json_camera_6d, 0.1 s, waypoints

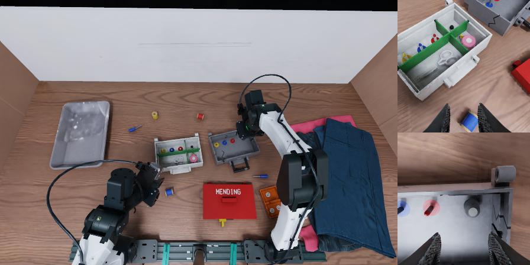R 195 3 892, -5 26 96, 97 -21 10, 37. L -135 158 725, 46 -23 86, 82 47 -31, 21. Camera 876, 1 -45 -89
{"right": {"position": [0.195, 0.003, 0.892], "rotation": [-0.226, -0.944, 0.241, 0.973, -0.206, 0.104], "gripper": 0.037}, "left": {"position": [-0.135, 0.158, 0.725], "rotation": [0.331, -0.850, -0.409, 0.823, 0.472, -0.315], "gripper": 0.021}}

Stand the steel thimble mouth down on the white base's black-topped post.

{"right": {"position": [0.200, 0.005, 0.899], "rotation": [-0.243, -0.941, 0.236, 0.969, -0.221, 0.114], "gripper": 0.038}, "left": {"position": [-0.135, 0.158, 0.725], "rotation": [0.332, -0.855, -0.399, 0.830, 0.466, -0.308], "gripper": 0.021}}
